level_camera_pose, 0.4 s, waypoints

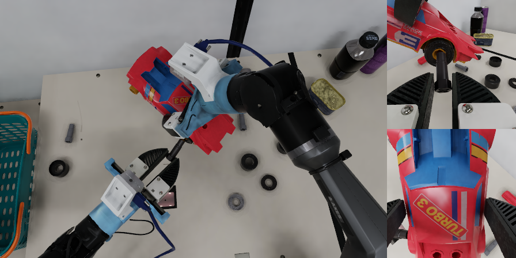R -20 495 239, -48 81 34, 59 2 81, 94. L -58 561 131, 65 20 73, 74 4 -67, 20. Camera 723, -1 94 33, 100 1 0
R495624310452581534559502581094 L486640283565520573574504433020

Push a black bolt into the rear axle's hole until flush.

R495624310452581534559502581054 L486641284565520573574503433006
